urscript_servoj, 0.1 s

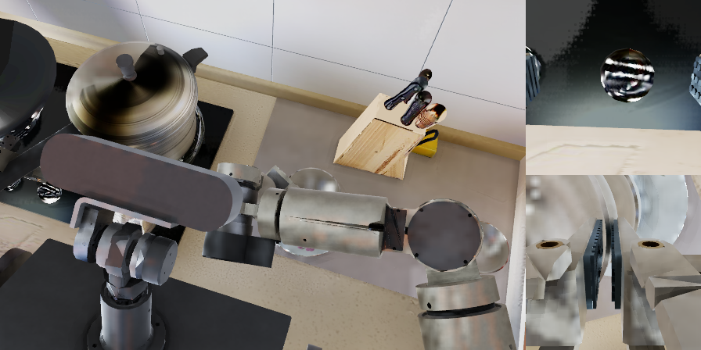R joints -132 -116 -15 73 97 -86 36, 380 -85 142, 31 -18 -93, -81 47 -36, 5. L joints -13 32 -18 -117 109 -88 121, 320 447 83, 28 -1 -96, 3 -100 2, 76. Camera 17 -146 999, 43 14 -89, 30 -95 0
servoj([-2.3024, -2.0257, -0.2564, 1.2696, 1.6884, -1.5015, 0.6321]) # right
rq_move(238) # right
servoj([-0.2183, 0.5617, -0.3102, -2.0364, 1.9001, -1.5324, 2.1183]) # left
rq_move(0) # left

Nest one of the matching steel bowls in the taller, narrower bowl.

servoj([-2.3203, -2.0259, -0.2395, 1.2648, 1.6720, -1.5211, 0.6369]) # right
rq_move(255) # right
